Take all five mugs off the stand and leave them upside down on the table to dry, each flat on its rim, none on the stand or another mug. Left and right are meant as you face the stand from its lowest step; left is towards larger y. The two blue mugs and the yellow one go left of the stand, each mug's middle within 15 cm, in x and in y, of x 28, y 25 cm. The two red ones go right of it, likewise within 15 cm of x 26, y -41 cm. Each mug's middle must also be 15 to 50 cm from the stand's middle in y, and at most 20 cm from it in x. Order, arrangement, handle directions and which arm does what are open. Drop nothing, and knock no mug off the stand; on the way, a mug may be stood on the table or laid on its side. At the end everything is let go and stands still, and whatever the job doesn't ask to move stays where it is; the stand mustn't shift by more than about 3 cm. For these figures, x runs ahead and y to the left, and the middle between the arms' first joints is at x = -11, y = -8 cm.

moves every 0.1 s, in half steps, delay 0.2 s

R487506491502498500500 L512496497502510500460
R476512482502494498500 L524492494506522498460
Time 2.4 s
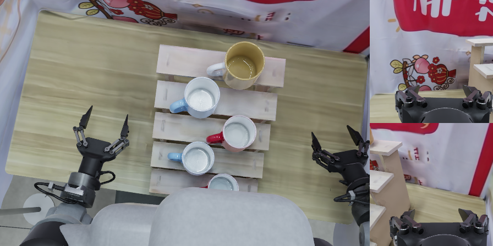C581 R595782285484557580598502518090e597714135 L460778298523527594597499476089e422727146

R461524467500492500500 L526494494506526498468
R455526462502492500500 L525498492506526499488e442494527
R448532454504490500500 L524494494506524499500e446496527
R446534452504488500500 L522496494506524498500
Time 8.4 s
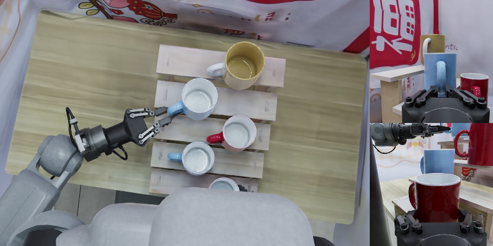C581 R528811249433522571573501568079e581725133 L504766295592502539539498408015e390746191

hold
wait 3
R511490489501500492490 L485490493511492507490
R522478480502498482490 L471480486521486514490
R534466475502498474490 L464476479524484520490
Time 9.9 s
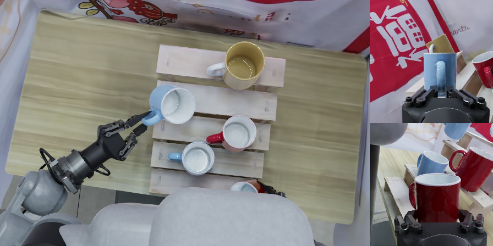C581 R549794250446547569557460572079e583698127 L486758291576512564550551430015e396727164

R530484524506496479490 L474500502511492517490
R545484534508494471490 L462502507518490525490
R533482529506498481490e514494505 L472500506513492515490
R533484529508496477490e514498505 L472504506511492517490
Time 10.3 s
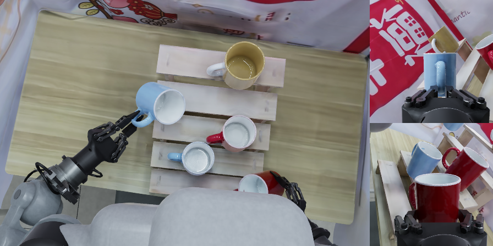C581 R557790256451554569544447573079e586694128 L479758292570515570545567441015e402723157

R543486536509494469490 L463508511518490527490
R552480550513494465490 L457512516521488530490
R551480552513494465490 L457516516519488531490
R551482552513494467490 L455518518519490531490
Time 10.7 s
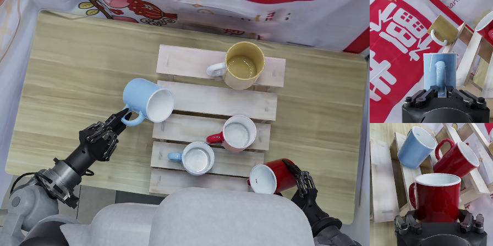C581 R565787263460558571529435570079e588696129 L473759294562517576535581453015e408723152

R548486550515492467490 L454522520519490533490
R546490550515492465490 L454526520519492533490
R545492552515492467490 L454526520517492533490
R539496555515492467490 L454530520517492533490
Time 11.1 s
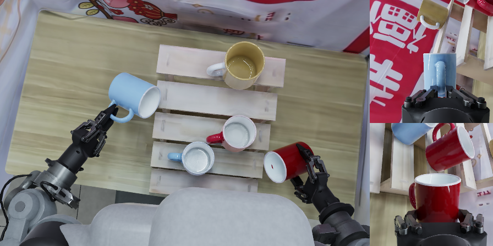C581 R575785272471560574507424565079e590703130 L465763297554520582516593467015e414725150

R541502553515492467490 L454528520519492533490
R530506552515490469490 L455532518517492535490
R530510552517490468490 L455534518515494535490
R526512550517490468490 L457532518515496533490
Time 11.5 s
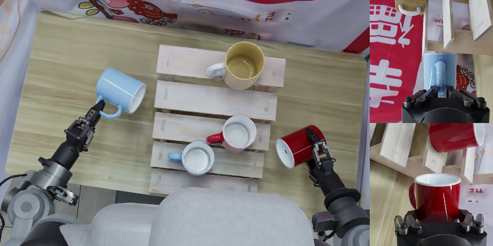C581 R582785283481558579483419556079e595712134 L456769301545522587492598480015e417729150

R524516548515492469490 L456532520517494533490
R522516548513492469490 L457534518515494535490
R520516548513492469490 L457536516515496535490e489512513
R520518546515492469490 L457534516515498535490e485512515
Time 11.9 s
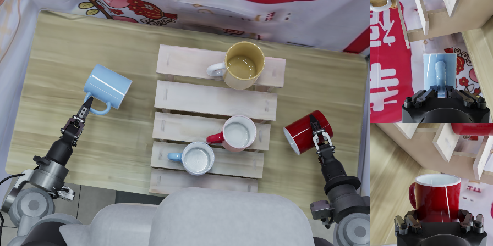C581 R587788292488553584459420545079e600720139 L448776304537522590467594490015e417732151

R518520545515492467490 L457536516513496537490
R518520545513494467490e531534539 L457534516515496537490
R516518545513494467490e532532541 L459534515515498535490
R516520545513494467490 L457536514513496535490
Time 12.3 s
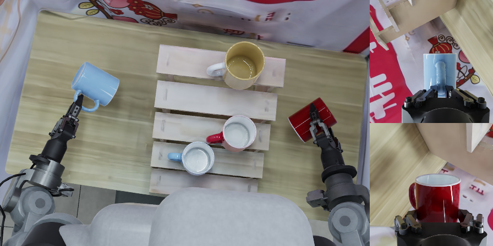C581 R591791301496546589438429534079e605728146 L440782307530521593443582500015e415735154

R518524543513494467490 L457536514513496537490
R520522542511496465490 L459534513513498537490
R517522541511498465490 L459534513511498537490
R516520543513498465490 L459536512511496537490
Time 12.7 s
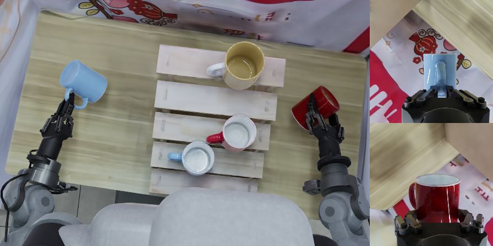C581 R594796309503539592420445526079e609735154 L432789310523519595423564506015e415739157

R517522541511498465490 L457536512513496537490
R519522541509500465490 L457536512511496537490e490518521
R517522539511500465490 L457538512511496537490e490518523
R515522539511502465490 L459538512511498537490
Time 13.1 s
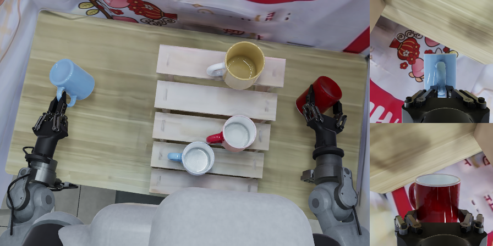C581 R598800317511530595408467521079e609744161 L424796313516516597409539509015e414744161

R517526537509504467490e448562524 L457540510509496537490
R510514523506502481490e444550507 L470524505506496522490
R511518517505504488490 L480522504505498516490
R514516519506504481490 L480524504508498519490
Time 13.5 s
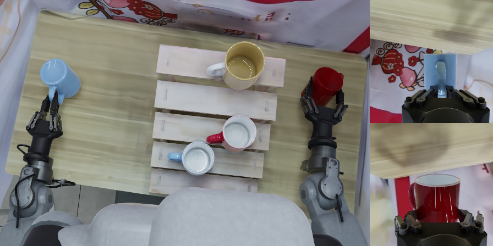C581 R599805323516522596403486519079e604753166 L417803315511514598402517509015e414748165

R509518517505502484490 L476526504505496518490e517524513
R505516514505502488490e467528513 L480522502505498514490
R505514510503502492490e464524505 L486516501505498508490
R504512504 L492514501
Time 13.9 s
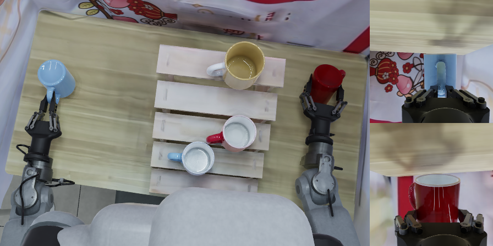C581 R601809327519517597402498520079e599758169 L414808316509512599401505509015e416751167

R506508501 L496512500
R504506502 L496508500502500504490
R502508502 L498508498
R500508502e482512504 L498510498
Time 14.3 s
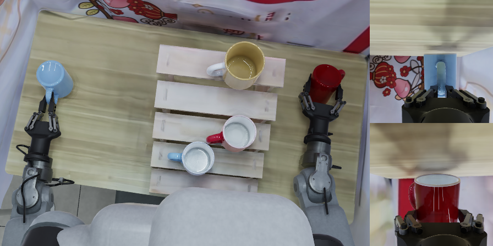C581 R602811327520516597402498521079e595761170 L414811316509512599400503509015e417753169

R498508502e480510502 L496508500
R504502502
R504502500
R504502498
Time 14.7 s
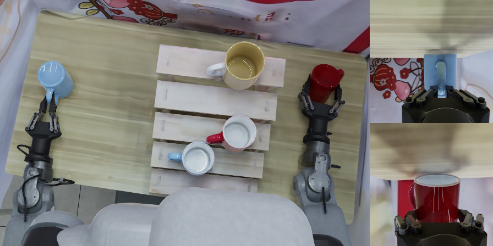C581 R601812328520516597402498520079e593762170 L413813316509511599400502508015e417754169

R504502498
R502502498
hold
hold
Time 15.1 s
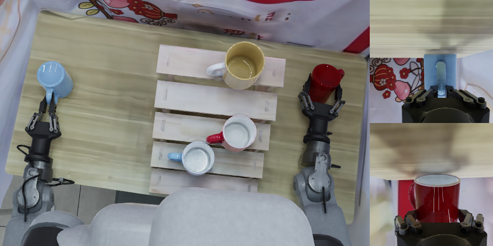C581 R602812328520516597402498521079e593762170 L413813316509511599400502508015e417754169

hold
R499508486500500498508 L500500500500500500532
R496512472 L500500500500500500532
R493518464494500501500 L500502500500500500526
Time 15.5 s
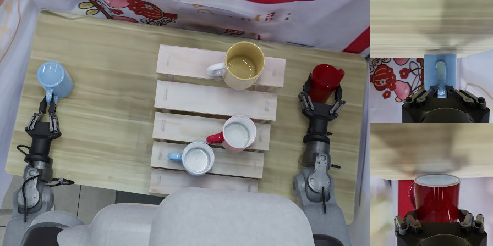C581 R602812327520515597402499521079e593762169 L413813316509511599400502508020e417754170

R491522465490500503500 L500502500500500500508
R494508480496500502514 L500504498
R498502494498500500512 L500504498
R498500500500500500509
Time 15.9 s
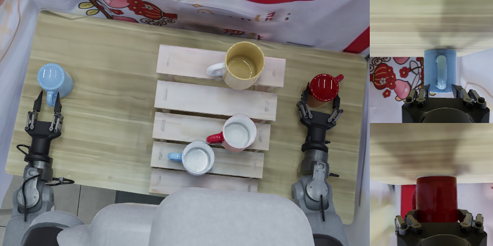C581 R601816321520518596402499521080e593760166 L413812316509510599400502508046e417754170

hold
hold
hold
hold
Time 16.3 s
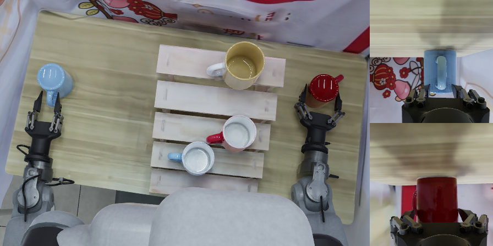C581 R601815321521518596402499521089e593759165 L413813316509510599400502508046e417753169

R495498488 L500498482
R494498476 L497496466
R493494462 L500482454
R492488456 L504466450502504500500
R490480457500498500500 L527454464502512500500
R488476459500496502500 L542448480502518502500
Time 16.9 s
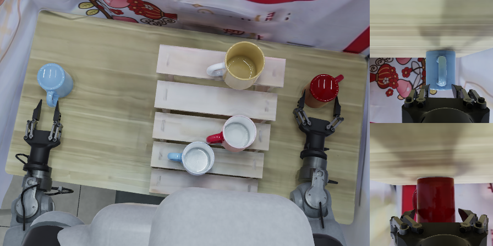C581 R599814315520518596402499521089e593756161 L414810307510510599400502510046e417749164

R489476467 L543448490502516502500e496476480
R485474469502494502500 L544452494502516502500e501480484
R481466467502490502500 L552450498504518500500
R481466463500488502500 L556448499504520500500
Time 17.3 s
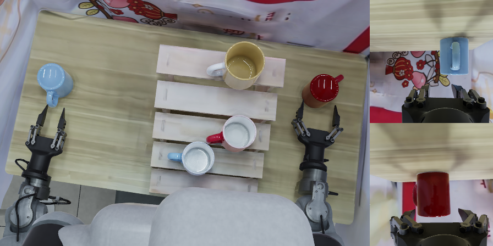C581 R596809308517517597402497518089e594749154 L422801303521510597402501521046e414742159

R470456458502484504500e513446463 L570440500502526502500
R462448453502482506500e513438459 L582430501502530502500
R460446451502480506500 L589424505504532500500e472482506
R454444454502478506500 L591428504504532500500e473488512
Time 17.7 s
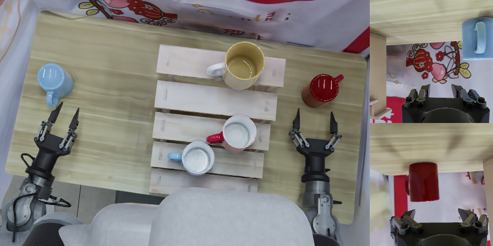C581 R590800300506516598400493507089e597740148 L437790303539509592408500539046e410737159

R458454459502478504500 L577436506506526499500
R463462465502480502500e506454477 L567446504504524500500
R467468469500482502500e494462478 L563454505502522500500
R470470472502484502500 L563450507504522500500
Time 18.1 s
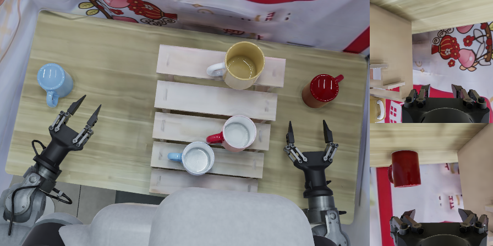C581 R580791291489514598401490491089e601728143 L453779303556508582417500557046e404735162

R466472473502482500500 L563452505504522500500
R464474473502482500500 L563452505504522500500
R464480475504480500500e487486487 L565454505504522498500
R464486477504480500500e477498486 L565454505504522498500e456498550
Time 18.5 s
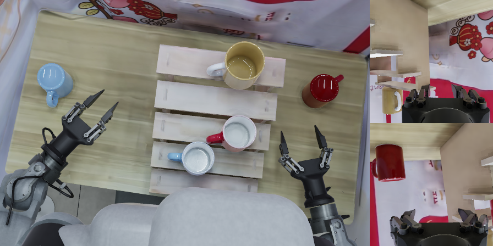C581 R573785286478512597403489479089e601722140 L465770304568507573427499569046e397735168

R476490480504486500500 L565454505502522500500e453498556
R470492480504484498500 L567458504502524500500
R466498479504480498500e488508495 L567456504504524498500
R466498479504480498500e477516492 L565460507504524498500
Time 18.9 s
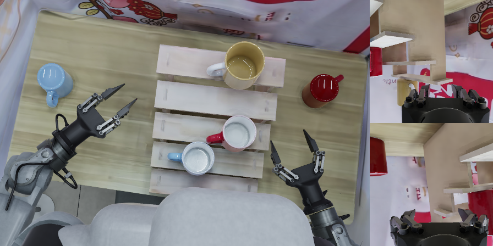C581 R565782281464509593407491465089e600720139 L478762305579506561439499579046e390736178

R477498486506486498500 L569464506502524498500
R473500484506484498500 L569468508502524496500
R468502483506480499500e486522501 L567468508502526496500
R466502481506480499500e476528498 L561482511500524498500e493530585
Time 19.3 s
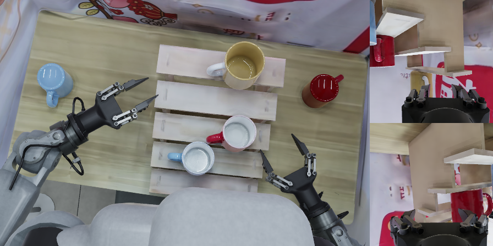C581 R558781277452506588412494452089e598722139 L492755306589503546454499589046e386741192

R479500490506488498500 L555488511502520498500
R481502490506488498500 L545494510500518496500
R481502490504488500500e478524500 L535496509500514496500
R483504491502488500500e466528497 L527500510500510498500
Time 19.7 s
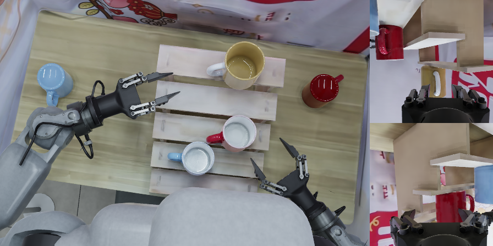C581 R552782273441503581419497441089e596726139 L504753307595501531469500595046e386747206

R492498497504494500500 L523504506500508498500
R494500497504496500500 L519504506500508498500
R494502495502494500500e474520498 L514504505498506498500
R492502495e466524497 L510502505500504498500
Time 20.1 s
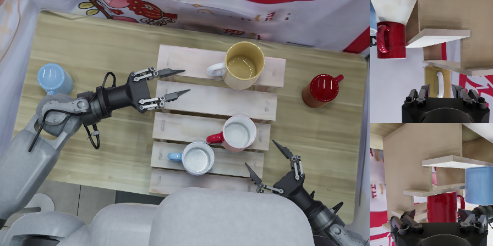C581 R549782271436502577423498436089e592730139 L509753308597500524476501597046e389752213

R498498502502498500500 L512500503500504498500
R496500498502496500500 L510500505500504498500
R496500496502496500500e474520500 L510502503500506498500
R494500497e464522499 L508502503
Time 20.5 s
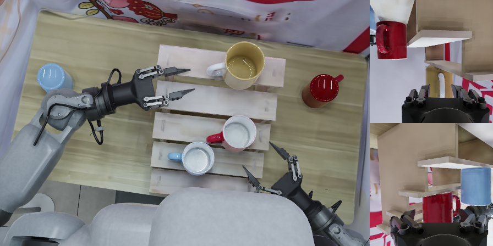C581 R547782270433501574426498433089e588733139 L511753309598498521479501598046e391754216

R502498504 L504500504
R502500502
hold
hold
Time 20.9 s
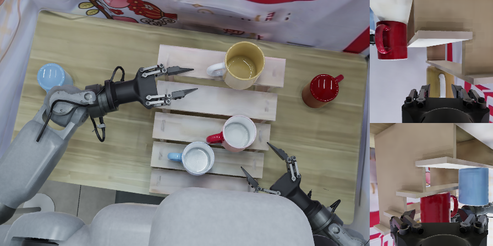C581 R546782269432501574426499432089e585735139 L512754309598498519481502598046e392756218

R487500515 L514498505
R472500530 L531496507
R458492546 L543496508
R456492546 L543496508
R468490531 L529498506
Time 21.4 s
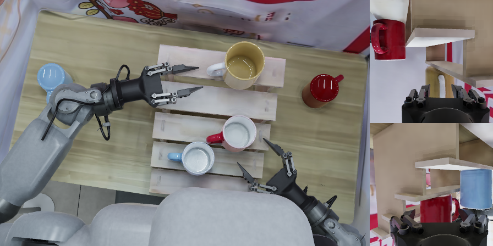C581 R542784274432502574426498432089e584739141 L518754310598498520480502598046e395758220

R476492526 L523498506
R476496526e515516517 L523500506
R478494522e521510516 L518498504
R479498514 L514500503
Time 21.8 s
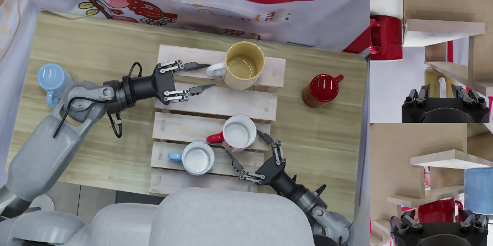C581 R537783281433501574426499433089e583743144 L524753311598498519481502598046e398761223

R483498513 L512500503e499498512
R489496511 L508500501e493494513
R496496504502498500460e517500507 L502500500500500500460
R498496500500498500460e516496505 L500500500500500500460
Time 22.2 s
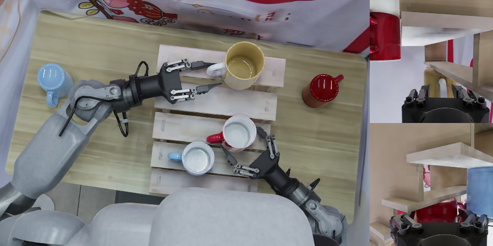C581 R533783283432501574426499432089e585745146 L526753312598498519481502598046e399762225

R498500500500498500460 L498500502500500500467
R498500500500500500460 L498500502500500500487
R498500500500500500460 L498500500500500500489
L498500500500500500489
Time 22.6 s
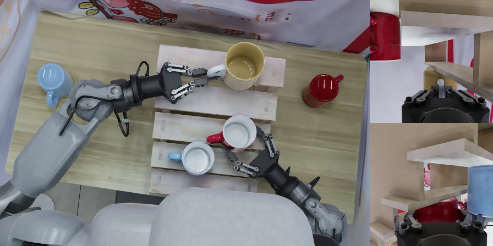C581 R533782283432501573427499432079e586744146 L526753312598498519481502598012e399761226

L498500500500500500489
R507486493 L492486497
R513474489 L483474493
R511476493 L489476493
R504488498 L499482494
R502494502 L504490496
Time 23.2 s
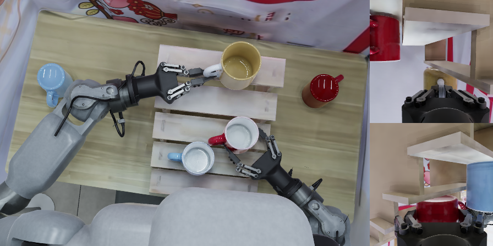C581 R535780282432502573427499432079e587743145 L524752311598499520480502598012e397760225

R502492502 L502490498
R502492502 L502490498
R500494502 L502490498
L502492498
L500494500
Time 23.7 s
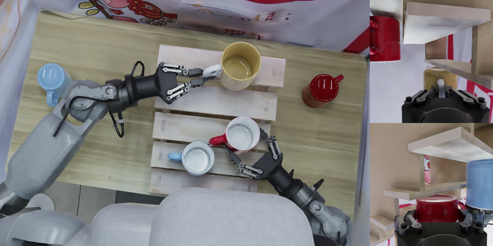C581 R535779282432501573427499432079e587742144 L524751311598499519481502598012e397760225

L500496500
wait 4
R511490491491504511490 L484490501488494495490
R521482484480510524490 L466482505473490490490
R524486478474510528490 L456486504467488489490
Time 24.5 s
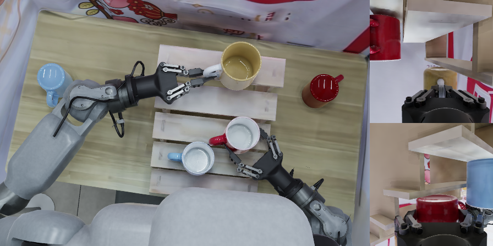C581 R536778282433500574426495433079e587740143 L523749311598497521479506598012e396759223

R524486478476510530490 L454488504467488487490
R527490482476510530490 L454490502467488487490
R527492484476510530490e509462483 L452492502467488487490
R527494486478508530490e511466487 L452494502467490485490
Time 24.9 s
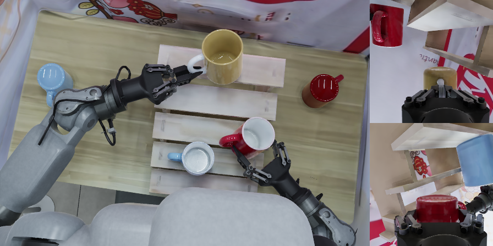C581 R542774279439499579426466442079e587734139 L514745313595493532472533590012e393756215

R527498486478506530490 L452496502467490485490
R527500488479508532490 L450498502469488485490
R529504490479508532490 L452498500468490483490
R529504491481508532490 L452500502468490481490
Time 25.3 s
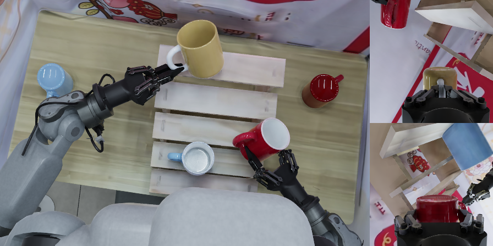C581 R548771277445497583433442454079e588728137 L503744314590490542471558576012e392753205

R530504493481508532490 L452500504468490481490
R528506494481508534490 L452502502468492481490e495478460
R528506496481508534490e510486497 L452502502470492478490e495478462
R528508498483506534490e514488501 L454506502470492478490
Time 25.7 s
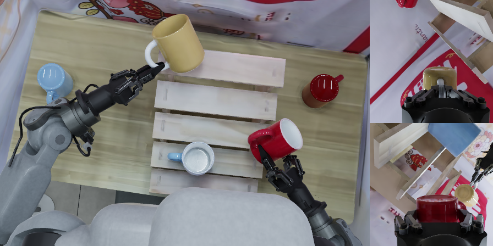C581 R555771277451496587448421467079e589725136 L493743316585488551477578558012e392750195

R524512496483504534490 L454506502470492478490
R524514498483506534490 L456506502472492478490
R524514500483506534490 L456510500472492476490
R522516500483506536490 L458514500472492476490
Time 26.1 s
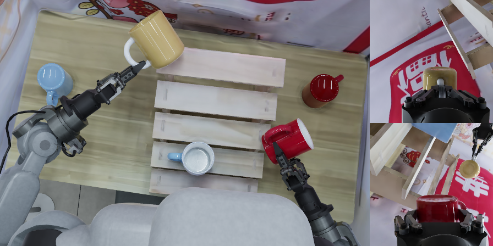C581 R561771278457495590469407480079e590724135 L483744317579486560488592537012e392747188

R522516500485506535490 L458518502472492476490
R520518502485506535490 L460524501472494474490
R520520504485506535490 L460530501470494476490e491478485
R518522504487506535490 L464536503470494476490e487474489
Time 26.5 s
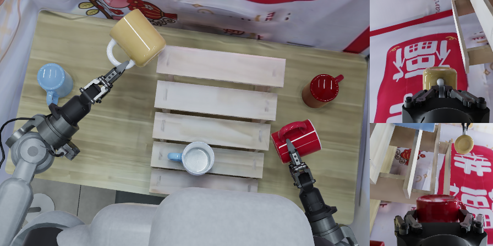C581 R567774279463495593494400492079e590724136 L474746318572485568505598517012e394744182

R516524505487506535490e511508507 L468538501472494476490
R516526505487506537490e511510509 L472544498472494474490
R512526505487504537490 L474546498472494474490
R513528507489506537490 L474550500472496474490e488484501
